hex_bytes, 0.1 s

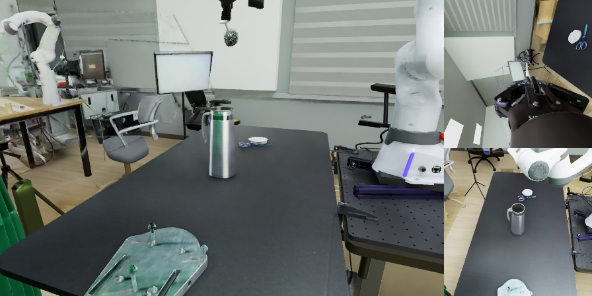R 19 -151 980, 3 29 96, -10 95 -28, 12. Camera 391, 0 32 95, 100 0 0

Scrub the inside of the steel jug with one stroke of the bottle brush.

7F38318158687F87F7FFE
